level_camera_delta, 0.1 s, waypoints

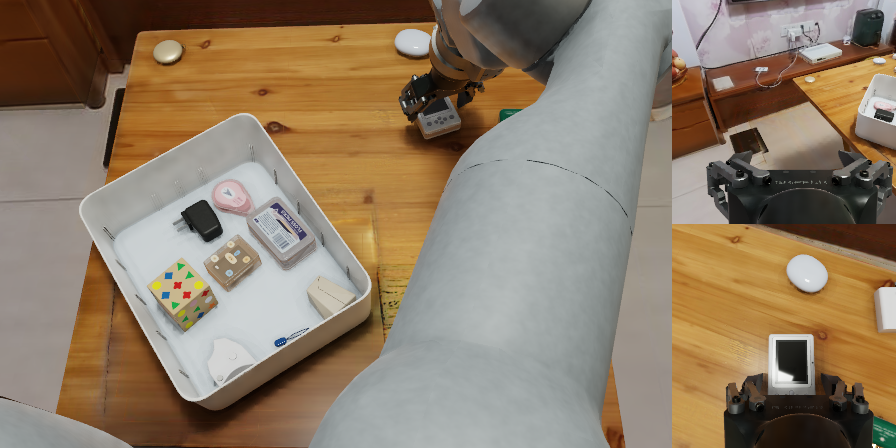R 81 842 668, -9 95 29, 95 0 31, 70. L -655 618 343, 35 56 75, 90 1 -43, 102. Camera 863, -6 86 50, 100 7 0

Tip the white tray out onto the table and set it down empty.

R501481493500500500501
